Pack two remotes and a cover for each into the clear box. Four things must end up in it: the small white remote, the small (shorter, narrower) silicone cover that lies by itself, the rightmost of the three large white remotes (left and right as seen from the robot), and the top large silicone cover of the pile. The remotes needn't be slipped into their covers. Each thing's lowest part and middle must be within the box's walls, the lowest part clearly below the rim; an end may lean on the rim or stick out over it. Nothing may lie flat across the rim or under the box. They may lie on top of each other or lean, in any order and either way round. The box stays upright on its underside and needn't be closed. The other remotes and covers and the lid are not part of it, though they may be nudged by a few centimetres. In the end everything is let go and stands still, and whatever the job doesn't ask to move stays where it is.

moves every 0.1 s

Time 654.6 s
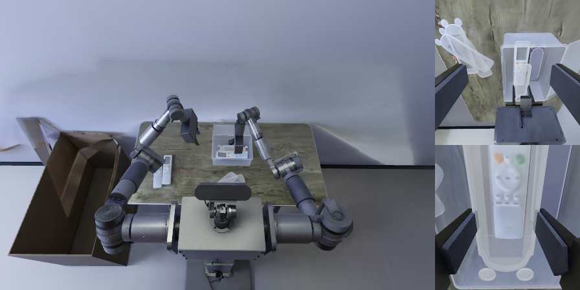C558 R533816435500600500503500600042e578771379 L478771426529596498504501600061e409752394

R500515499
R500515499
R501511499
R501511499e496507494
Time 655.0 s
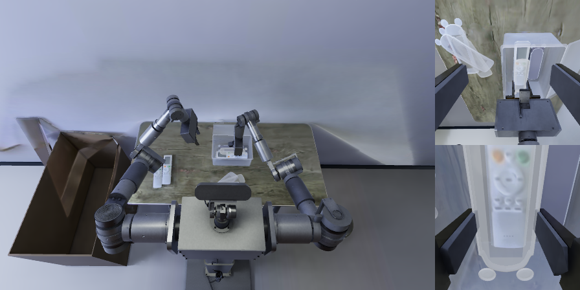C558 R534821435501600500503500600042e579774377 L478771426529596498504501600061e409752394

R500514500e495508493
R499515498
R500514499
R500515500
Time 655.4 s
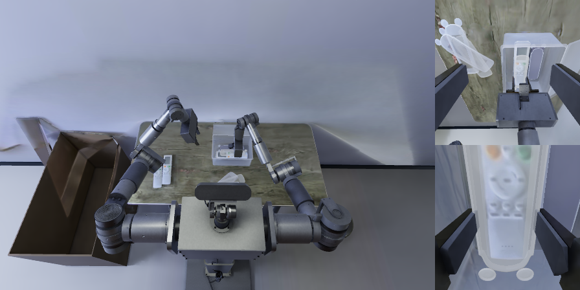C558 R534827435500600500503500600042e578776375 L478771426529596498504501600061e409752394

R500515499
R501511499
R501507499
R500505499
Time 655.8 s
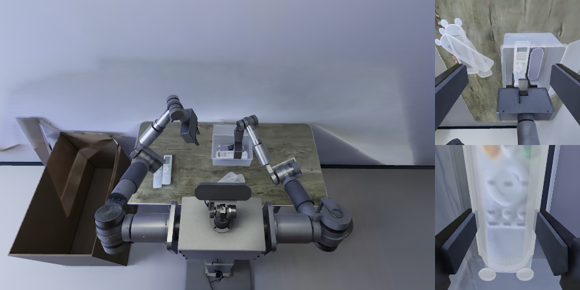C558 R534831435500600500503500600042e578778374 L478771426529596498504501600061e409752394

R500503500500500500514
R500501500500500500512
R500501500500500500508
R500500500
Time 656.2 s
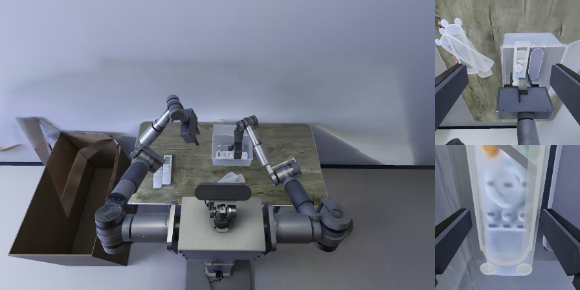C558 R534832435500600500503500600053e578778374 L478771426529596498504501600061e409752394

hold
hold
hold
R501481500
R501461500
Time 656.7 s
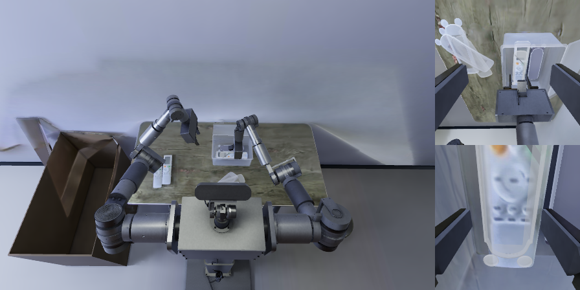C558 R534827434501600499503501600053e578777375 L478771426529596498504501600061e409752394

R499452502501500500527
R499452502501500500527
R493452490500492502509
R487452478500484503500
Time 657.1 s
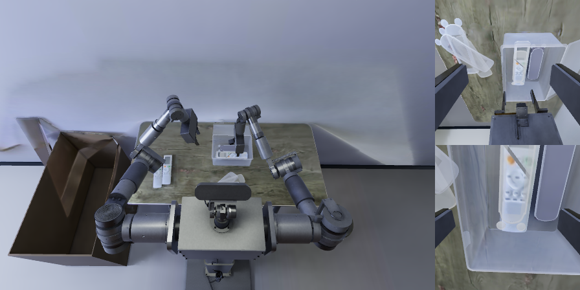C558 R533807431500600498495502600080e576770379 L478771426529596498504501600061e409752394

R483457470500483503500e489494499
R482461466500483503500e486495498
R487478480500490503500
R496495496
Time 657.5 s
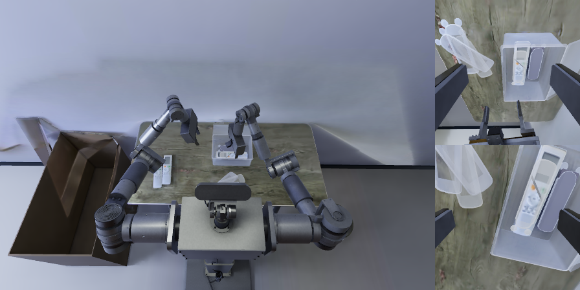C558 R527794421496600497476502597080e573768379 L478771426529596498504501600061e409752394

hold
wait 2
R496510494500496500500e500507496
R484535476500484501500e502527485
R471562450499472503500e504548470
